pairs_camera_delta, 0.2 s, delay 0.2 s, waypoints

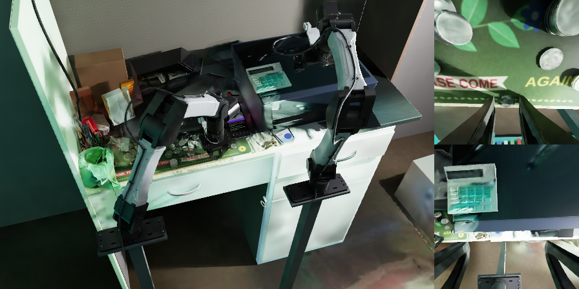R 305 -255 1309, -11 28 95, 97 -18 17, 98. L -6 39 1432, 1 68 73, 94 -26 23, 32. Camera 1102, 0 -67 -74

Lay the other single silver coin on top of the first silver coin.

R: position x=+0 y=+0 z=+0 | L: position x=-2 y=+3 z=+3 rotation rx=+0.8 ry=-0.4 rz=+0.4 grip=-15
